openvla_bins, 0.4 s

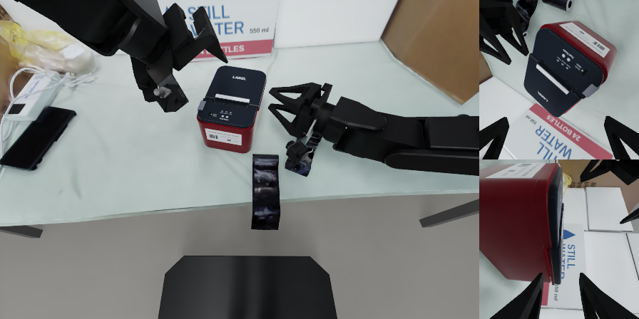R 70 -117 422, -84 -43 33, -7 -53 -85, 38. L -69 -144 364, 49 12 86, -80 44 40, 99. Base. Camera 408, 0 -50 -87

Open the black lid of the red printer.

126 129 131 128 128 128 97 128 128 128 128 128 128 253 128 128 128
